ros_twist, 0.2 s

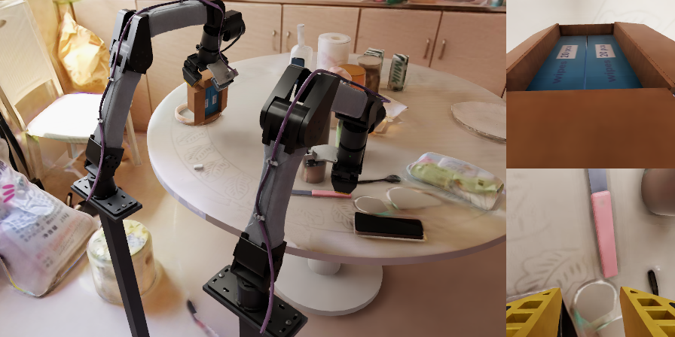R 381 -223 70, 13 13 -98, 89 43 17, 44. L 411 301 187, 10 41 -91, -99 7 -8, 72. Camera -427 -637 730, 61 54 -57, 66 -75 0

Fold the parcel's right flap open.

right_twist: {linear: {x: 0.001, y: 0.001, z: 0.002}, angular: {x: -0.02, y: 0.01, z: -0.01}}
right_gripper: {position: 0.043}
left_twist: {linear: {x: 0.006, y: -0.060, z: -0.022}, angular: {x: 0.58, y: 0.16, z: -0.34}}
left_gripper: {position: 0.056}
